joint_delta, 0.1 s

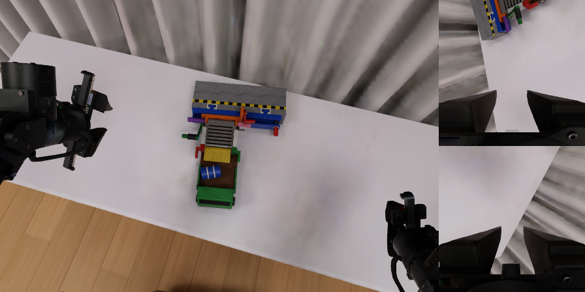R joints -14 63 34 -16 -7 58, 314 -300 201, 71 -3 -70, 66 37 65, 28. L joints 7 81 66 -40 8 -73, 370 277 258, 56 -8 -82, -81 17 -56, 41. Camera 149 6 763, 38 7 -92, 20 -98 0

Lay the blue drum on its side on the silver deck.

R500500500500500500501 L526426392580496557499
